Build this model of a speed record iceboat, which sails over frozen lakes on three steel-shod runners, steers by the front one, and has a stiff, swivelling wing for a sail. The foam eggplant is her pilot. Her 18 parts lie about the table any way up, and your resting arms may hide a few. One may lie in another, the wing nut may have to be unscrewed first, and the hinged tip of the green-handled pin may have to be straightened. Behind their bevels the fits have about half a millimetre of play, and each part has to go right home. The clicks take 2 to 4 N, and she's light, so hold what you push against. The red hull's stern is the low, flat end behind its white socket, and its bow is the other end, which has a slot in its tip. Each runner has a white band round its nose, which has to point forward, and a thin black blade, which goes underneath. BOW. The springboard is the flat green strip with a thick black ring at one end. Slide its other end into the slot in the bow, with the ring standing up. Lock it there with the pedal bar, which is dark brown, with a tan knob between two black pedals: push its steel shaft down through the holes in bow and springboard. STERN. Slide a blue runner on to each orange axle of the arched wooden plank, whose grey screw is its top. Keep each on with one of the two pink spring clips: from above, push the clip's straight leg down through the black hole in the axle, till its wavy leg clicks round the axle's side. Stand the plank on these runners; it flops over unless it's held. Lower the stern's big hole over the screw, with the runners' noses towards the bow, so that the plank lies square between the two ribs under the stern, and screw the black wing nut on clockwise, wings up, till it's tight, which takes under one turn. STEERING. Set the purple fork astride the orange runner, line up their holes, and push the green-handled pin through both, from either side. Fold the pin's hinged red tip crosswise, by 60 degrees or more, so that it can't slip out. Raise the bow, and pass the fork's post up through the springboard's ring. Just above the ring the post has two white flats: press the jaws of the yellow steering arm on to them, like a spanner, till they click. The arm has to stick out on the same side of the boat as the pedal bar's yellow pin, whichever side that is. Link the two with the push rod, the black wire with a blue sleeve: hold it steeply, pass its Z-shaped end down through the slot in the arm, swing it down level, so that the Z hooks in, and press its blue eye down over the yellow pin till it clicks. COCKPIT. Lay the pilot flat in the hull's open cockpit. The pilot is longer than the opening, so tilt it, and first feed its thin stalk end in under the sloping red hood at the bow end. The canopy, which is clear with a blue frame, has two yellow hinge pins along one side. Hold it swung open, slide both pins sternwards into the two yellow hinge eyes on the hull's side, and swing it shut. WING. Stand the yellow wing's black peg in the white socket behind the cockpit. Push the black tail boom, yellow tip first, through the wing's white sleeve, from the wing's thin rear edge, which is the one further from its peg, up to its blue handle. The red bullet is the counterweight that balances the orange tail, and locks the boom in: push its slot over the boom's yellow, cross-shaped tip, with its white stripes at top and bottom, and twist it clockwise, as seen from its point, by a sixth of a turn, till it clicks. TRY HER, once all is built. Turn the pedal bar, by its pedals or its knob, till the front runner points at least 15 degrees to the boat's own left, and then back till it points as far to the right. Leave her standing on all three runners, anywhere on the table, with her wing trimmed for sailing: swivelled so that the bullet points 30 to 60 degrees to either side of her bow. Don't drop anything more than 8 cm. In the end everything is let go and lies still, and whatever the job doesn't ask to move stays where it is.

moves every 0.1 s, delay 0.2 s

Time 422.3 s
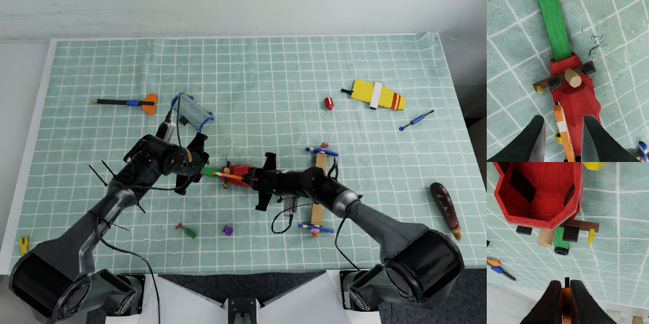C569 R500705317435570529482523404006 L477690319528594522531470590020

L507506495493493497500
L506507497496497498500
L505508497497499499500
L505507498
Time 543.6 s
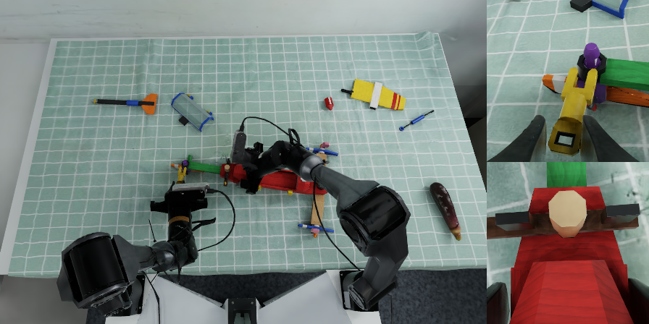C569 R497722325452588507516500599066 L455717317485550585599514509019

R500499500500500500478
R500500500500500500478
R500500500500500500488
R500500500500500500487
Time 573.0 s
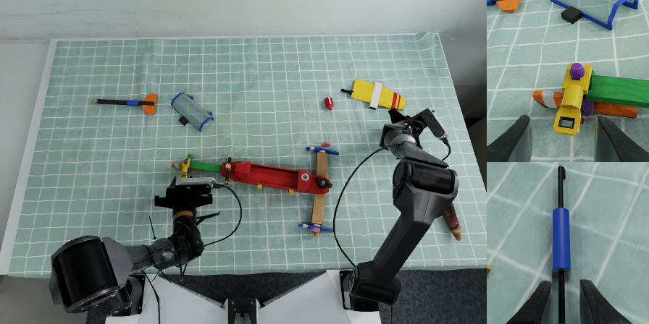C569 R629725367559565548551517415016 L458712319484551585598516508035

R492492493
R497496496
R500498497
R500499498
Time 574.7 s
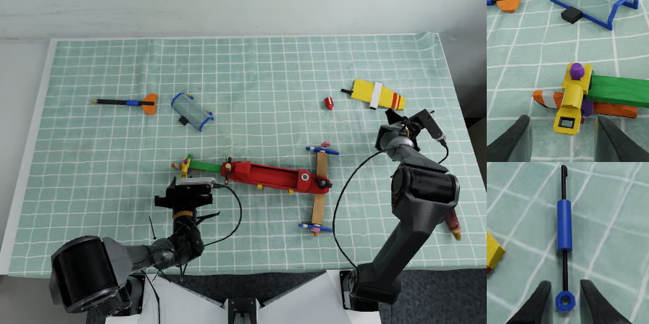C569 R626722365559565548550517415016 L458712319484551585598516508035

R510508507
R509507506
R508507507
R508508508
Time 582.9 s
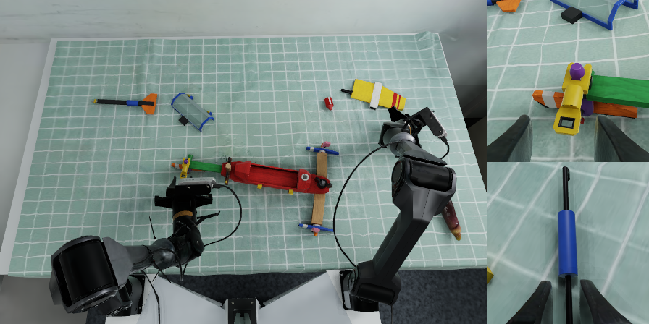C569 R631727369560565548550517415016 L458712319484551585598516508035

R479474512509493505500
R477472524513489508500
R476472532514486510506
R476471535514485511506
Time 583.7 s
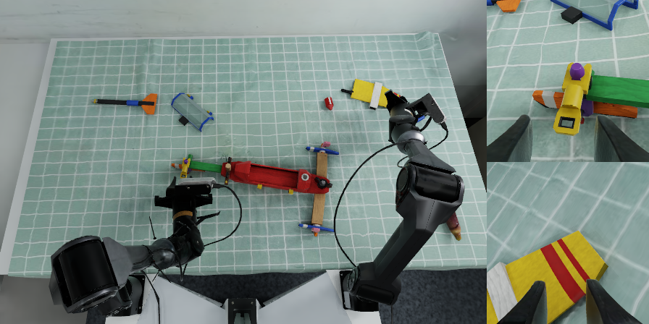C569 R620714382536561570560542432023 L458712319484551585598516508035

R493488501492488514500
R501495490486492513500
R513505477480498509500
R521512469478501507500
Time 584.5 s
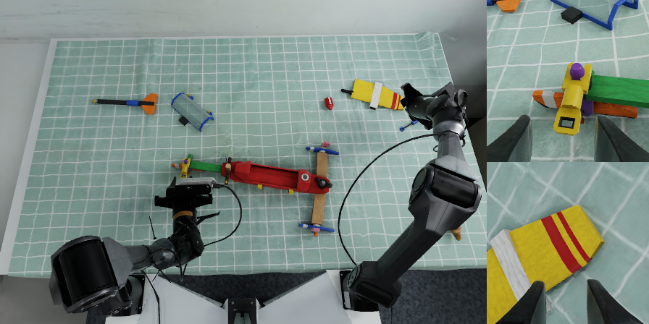C569 R623712377509583556558541430023 L458712319484551585598516508035

R515508485492506499500
R513507488494505499500
R511506491495504500500
R510504493496503500500
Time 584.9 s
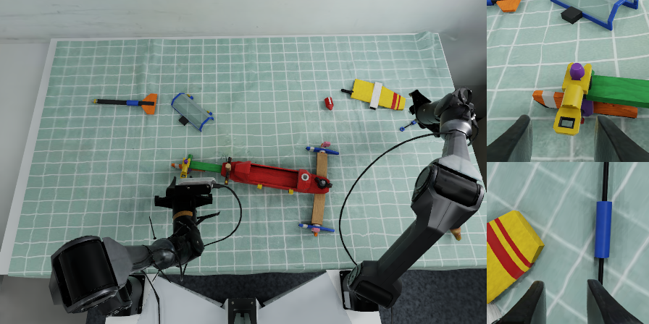C569 R629715371513589544553531421023 L458712319484551585598516508035

R507503495497503500500
R505504498498502500500
R503506500
R503507502
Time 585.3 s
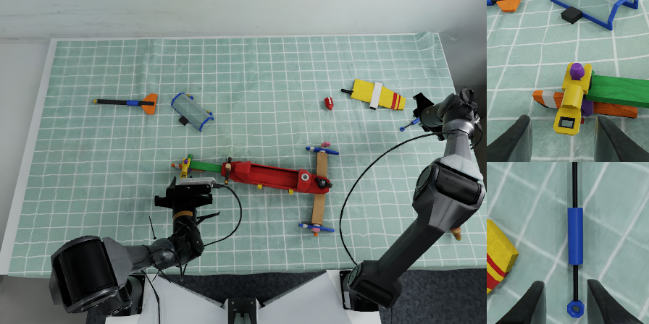C569 R633717368515591538550526418023 L458712319484551585598516508035

R503507502499501500500
R502503502
R501500502
hold
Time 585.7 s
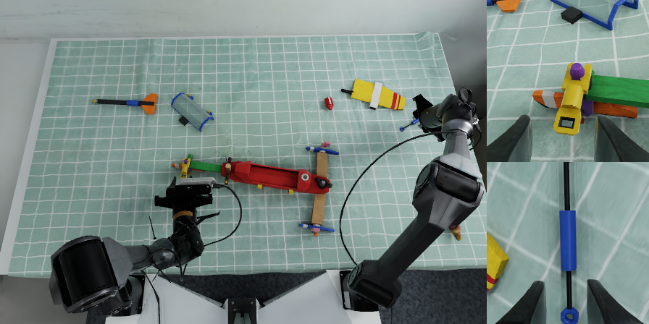C569 R634719368516592537550525417023 L458712319484551585598516508035

hold
hold
hold
R500504502
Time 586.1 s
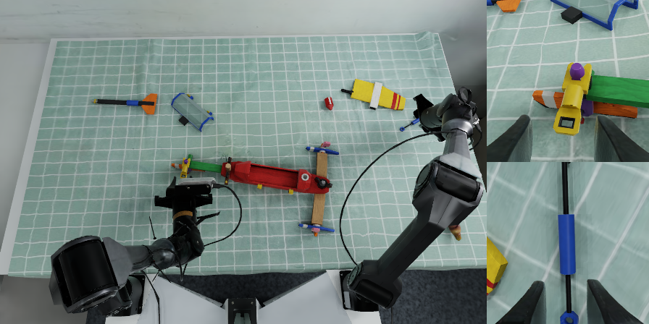C569 R634719369516592537549525417023 L458712319484551585598516508035

R501508503501500499500
R502513505501500498500
R503514507501500497500
R502515507
R500511506
R500508506
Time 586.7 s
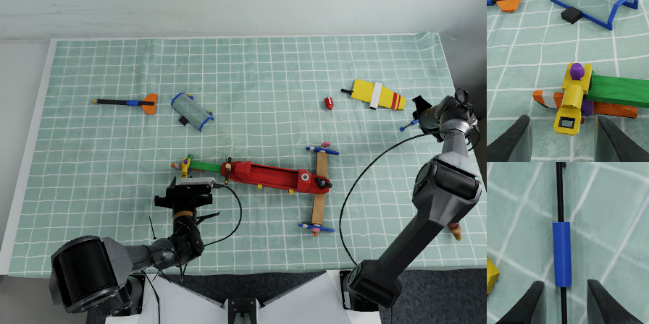C569 R636724369518592536549524416023 L458712319484551585598516508035

R500506507
R501505508503499498500
R501504508503499498500
R500504508
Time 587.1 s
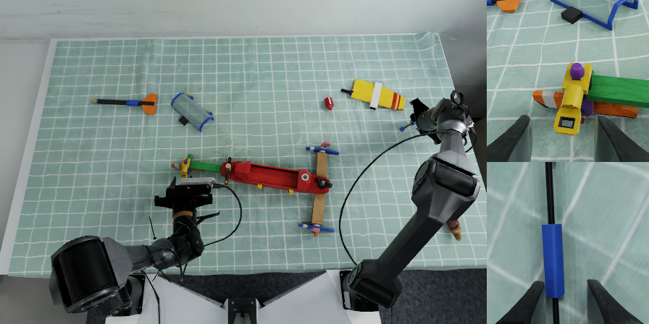C569 R636727370518592536549523416023 L458712319484551585598516508035

R500505507
R499503506
R499501505
R499499505
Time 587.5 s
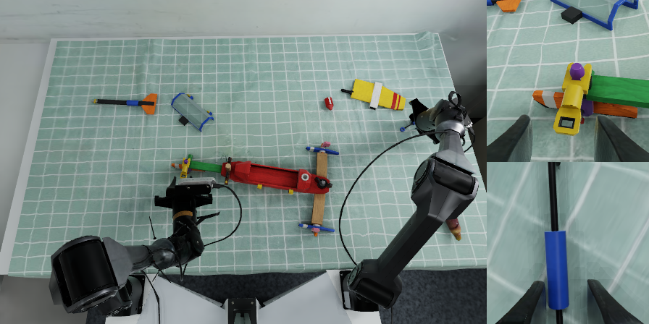C569 R636729371518591536549524416024 L458712319484551585598516508035

R499499505
R499499505
R499499505
R499499504
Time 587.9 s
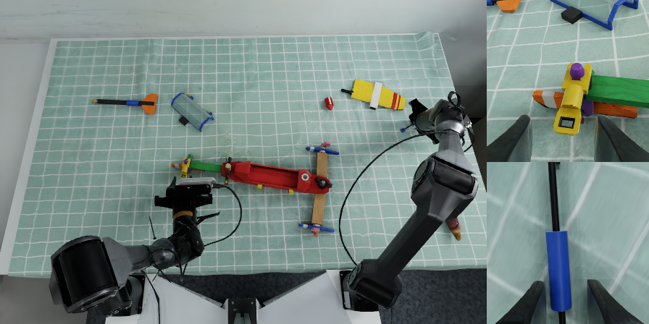C569 R636729371518591537549524416024 L458712319484551585598516508035

R499499502
hold
hold
R500500500500500500476
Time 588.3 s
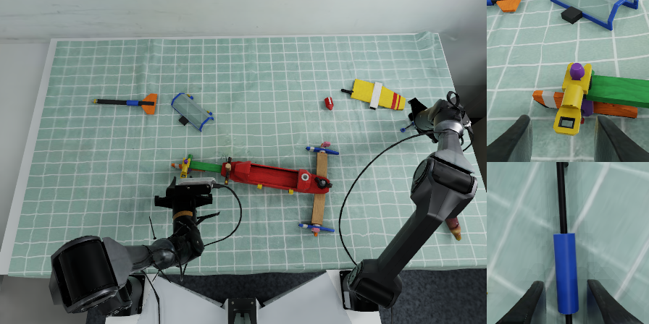C569 R636729372519591538550524417024 L458712319484551585598516508035

R500500500500500500476
R500500500500500500489
R500500500500500500489
R500500500500500500489
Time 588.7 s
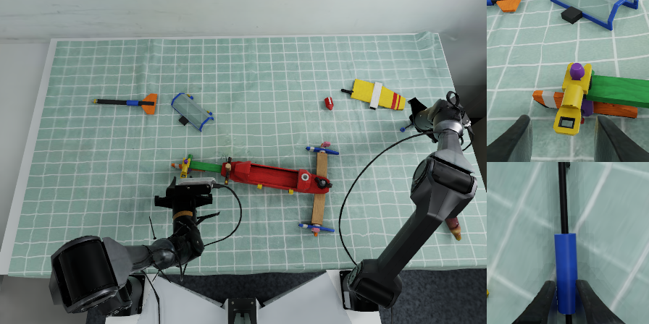C569 R636728372519590538550525417011 L458712319484551585598516508035

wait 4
R500496500
R500493500
R499490499
R499486499
R499488499
R500489499
R500491499
R499492499
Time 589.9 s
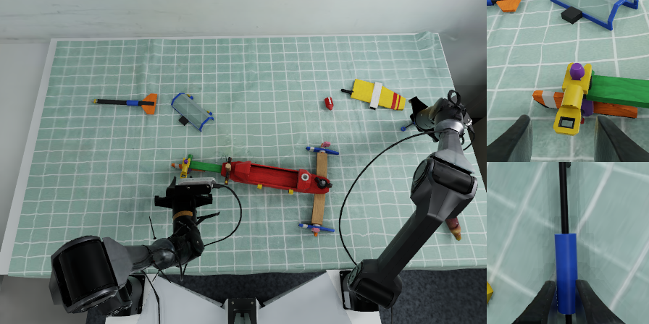C569 R636727372519591538550524417011 L458712319484551585598516508035

R499493499
R499492499
R500493500
R500496500
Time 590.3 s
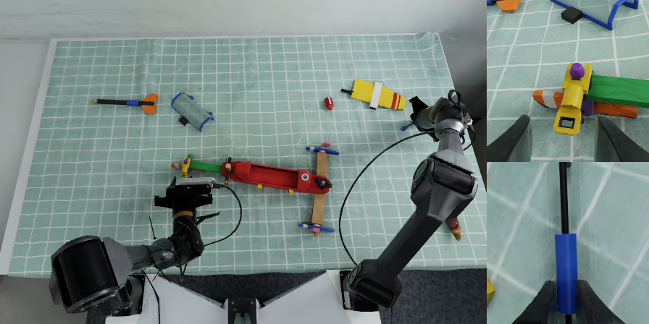C569 R636726372519591538550524417011 L458712319484551585598516508035

hold
hold
hold
hold
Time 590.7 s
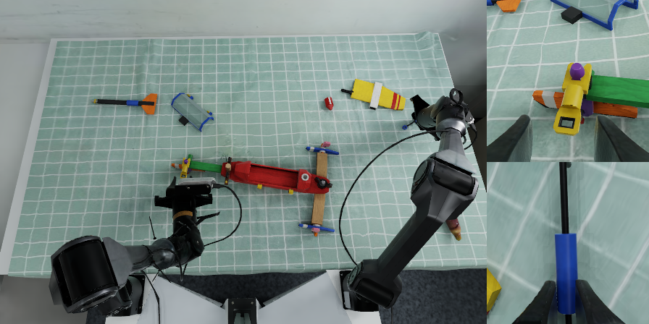C569 R636725372519590538550525417011 L458712319484551585598516508035

R490493500499498500490 L503496498500504503500
R481485501500495500490 L505492497501507506500
R471479500500492500490 L509488498502511509495
R465478498500490500490 L513485499503513509495
R461479497499489500490 L516483501504514509500
R472488497499493501490 L512487501503510506500
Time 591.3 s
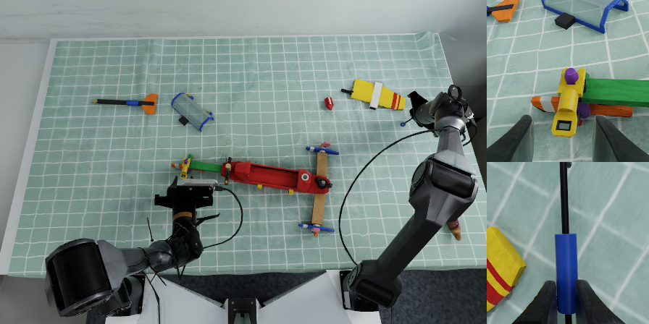C569 R629717373518590540556524421011 L460709318489549586597523500031

R472489495499493501490 L514486502504510505500
R468488493499492501490 L518483503506512505500
R463485491499490501490 L523480504507514505500
R473490494499492501490 L518485504506511503500
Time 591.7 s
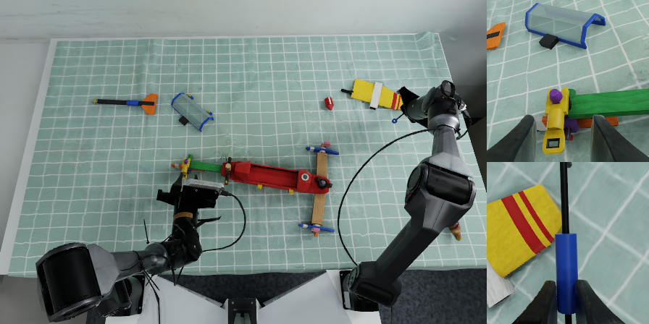C569 R620711372514590542563524426011 L464705319496545589595529490031

R472490493499492501490 L520483504506511502495
R468490491499491501490 L523480504507512502495
R463487488499489500490 L526477505508514502500
R472492492500492500490 L521483504506510501500
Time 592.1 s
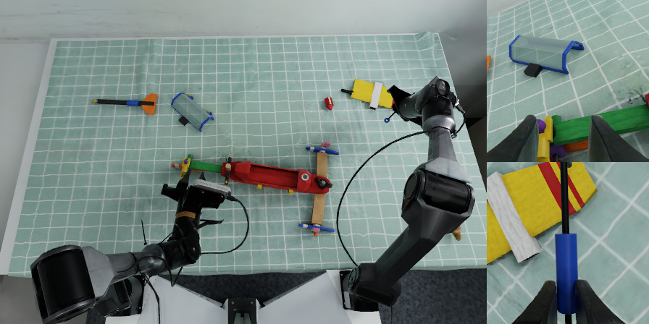C569 R610705370511590543570524433011 L469700320505540592592534480026

R471492490500492501490 L523482503506511501500
R468492487499491501490 L525480503507512501500
R463489484499489501490 L528477504508514501500
R473493489500492501490 L522482503506510500500
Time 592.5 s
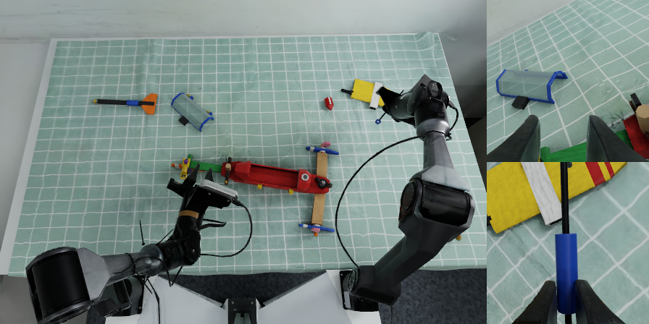C569 R601701367507589545576524440011 L475696321515534593588538472026

R472494487500491501490 L522481502506510500500
R469494484499490500490 L524479501507511500500
R464492480499488500490 L528476501509513501500
R473495486500492500490 L522482501507510501500
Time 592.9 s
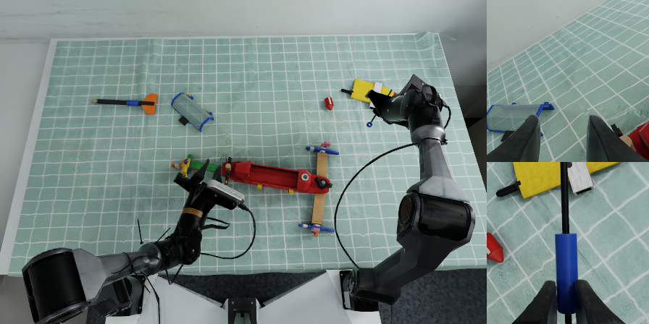C569 R592696363503589546582524448011 L481691322525528593584542465026

R473497484500491501490 L522481500507510501500
R470497480499490501490 L523479499507512501500
R465495477500488500490 L527476498508513501500
R474497483500491500490 L520481498506510500500
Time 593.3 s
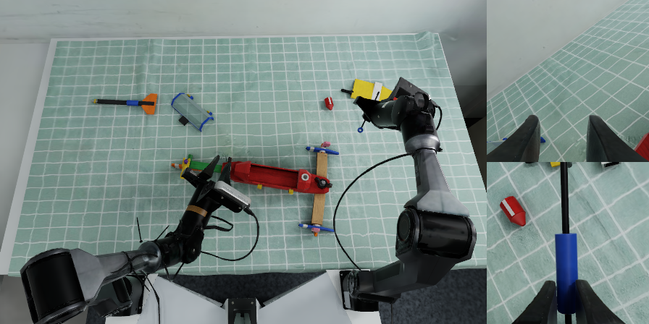C569 R581692357498589546588524459011 L489685322537520591577547458026

R475499481500491501490 L520482497507510500500
R472499477499490501490 L521480496508511501500
R467498472499488500490 L525477495509513501500
R476500480499491500490 L519482497506509500500
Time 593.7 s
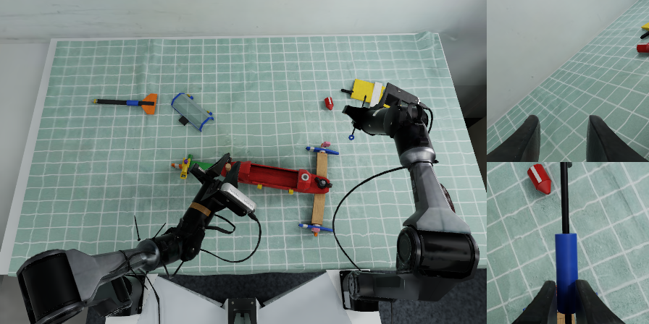C569 R573690351494588547592524468011 L494680322546515587572552453026

R477501478500490501490 L519482496506509500500
R475503474500489501490 L520481495507511501500
R470502469500487500490 L523479493508513501500
R478502479500491500490 L517483495506509500500
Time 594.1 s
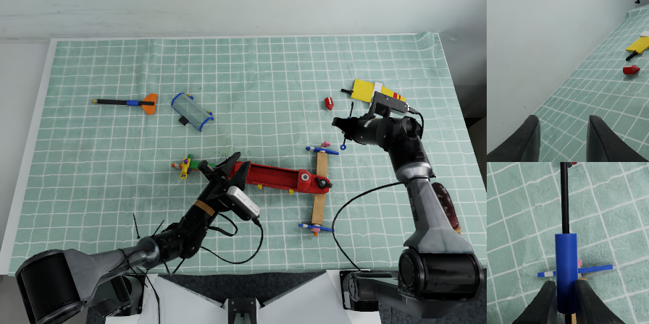C569 R564688342488588547595524480011 L501675320557509582563558449026

R479504477500490500490 L517484494506509501500
R478506472500489501490 L518484493507510502500
R474507465500486501490 L521482491509512503500
R480506476500490501490 L515485493506509501500
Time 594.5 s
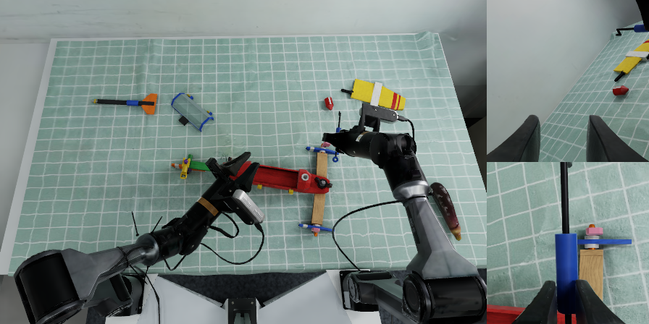C569 R557687334483587546597523493011 L507671318566505575555564447026

R482508476500490500490 L514487493506509502500
R481511471500489500490 L515487493507510503500
R478512465501487500490 L518486491509511504500
R479513466501487501490 L521486488511514506500
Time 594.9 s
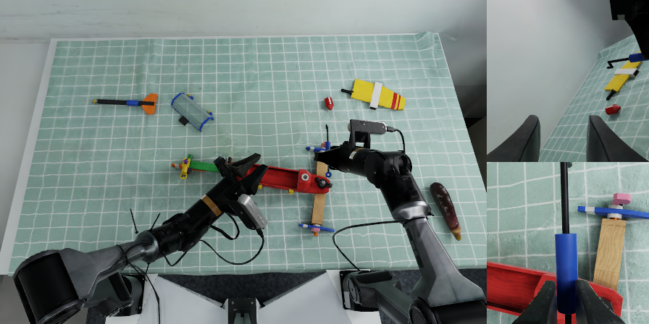C569 R551688324477587544597523505011 L511668316574503567546570446026

R481514470502488501490 L522487486512516508500
R488511482501492501490 L522491486513516510500
R493507493501496501490 L521495486513516512500
R497503500 L518500488513515513500
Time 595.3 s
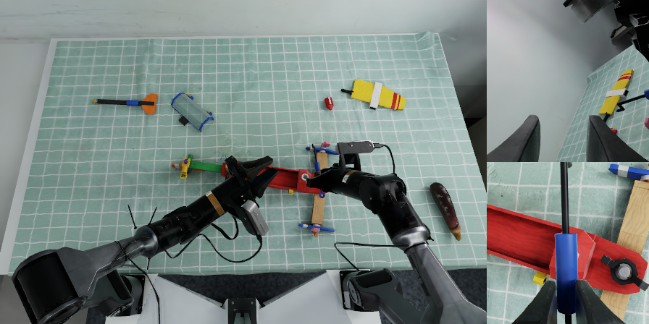C569 R545692313471587541596522519011 L518665311584501554530581450026

R498502501 L516504490513514514500
R499503501 L514509493513513515500
R499503501 L512513496513512516500
R499502501 L510516500512511517500
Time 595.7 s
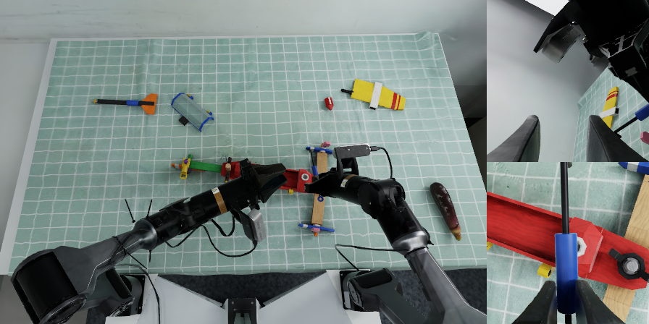C569 R544692312471587541595523520011 L522664307591506540512591459026

L508519503512510518500
L505520507513508519500
L503522510513507519500
L502523514513506519500
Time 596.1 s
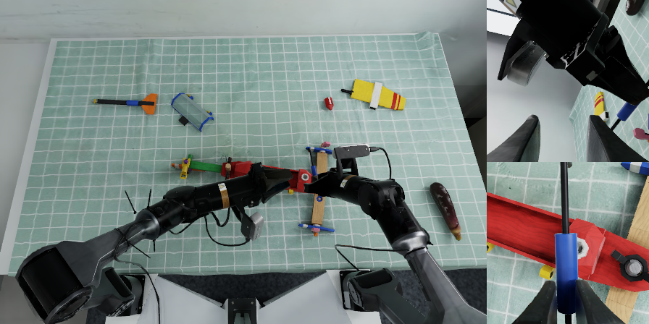C569 R544692313470586541595523521011 L525669306594518529490596474026

L502523517513505519500
L504524522514505519500
L506524525514504519500
L512522523511503515500
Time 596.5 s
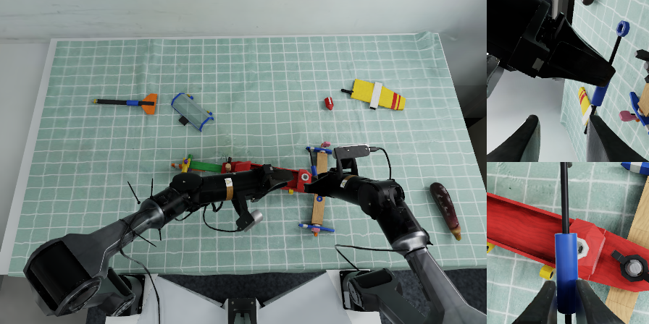C569 R544692313470586541595523521011 L526676309590535524465594494026

L516518518508502511500
L517514514506501507500
L517511510504500505500
L515508508503500503500
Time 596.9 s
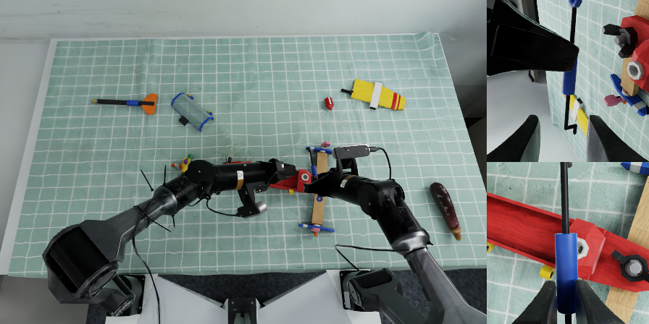C569 R544692313470586541595523521011 L529682315586545524453588506026

L510505507
L508504506
L509503505
L511503505
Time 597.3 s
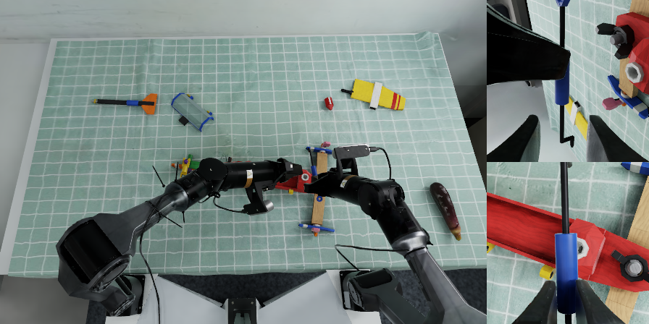C569 R544692313470586541595523521011 L533685316585547524450586509026

L511503506
L511503506501499500500
L509502506
L506501505
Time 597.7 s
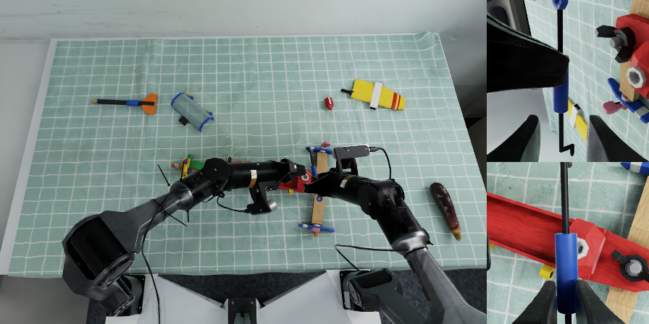C569 R544692313470586541595523521011 L535687316585548524449586510026

L504500505
L504499504
L503499504
L503499504
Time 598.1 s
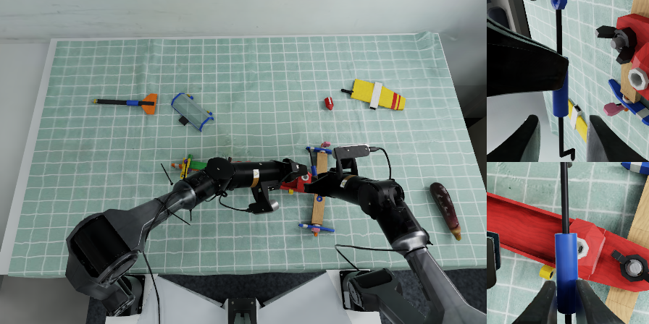C569 R544692313470586541595523521011 L536687316585548524449585510026

L503500503
L502500502
hold
hold
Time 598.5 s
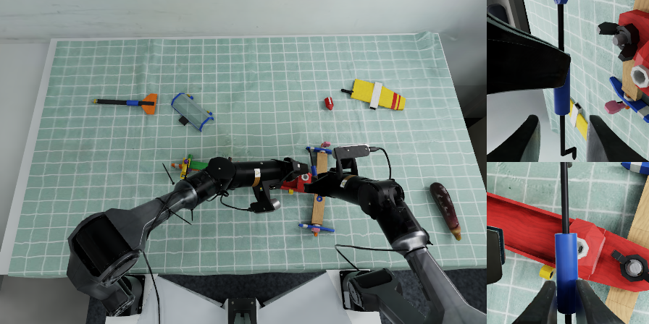C569 R544692313470586541595523521011 L537687317584548525449585510026

hold
L504501502
L507503503
L512504504499500501500
L513506504
